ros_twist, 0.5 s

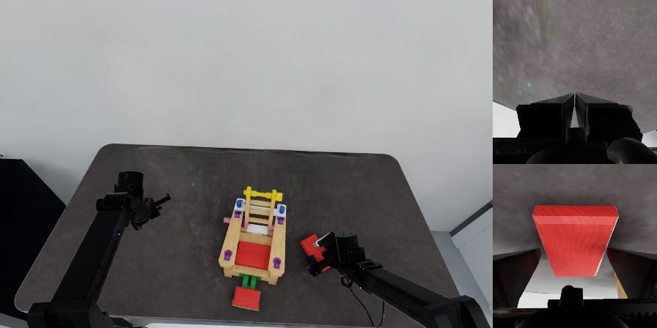R 306 -205 20, 52 29 -80, -50 87 -1, 78. L 351 347 160, 43 6 -90, -48 86 -17, 0. Camera -55 41 886, 66 1 -75, 4 -100 2

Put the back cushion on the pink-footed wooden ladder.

right_twist: {linear: {x: -0.012, y: -0.001, z: 0.029}, angular: {x: 0.01, y: 0.02, z: 0.01}}
right_gripper: {position: 0.081}
left_twist: {linear: {x: 0.000, y: 0.000, z: 0.000}, angular: {x: 0.00, y: 0.00, z: 0.00}}
left_gripper: {position: 0.000}
